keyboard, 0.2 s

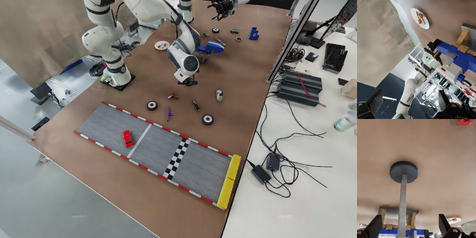R 44 727 873, -2 71 70, -100 -4 1, 88. L 237 595 1399, -91 21 -35, 40 68 -62, 87. Camera 869, -1 83 56, 100 2 0

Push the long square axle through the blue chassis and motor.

R> a1 f9 w2 i1 x1 L> r1 w2 j1
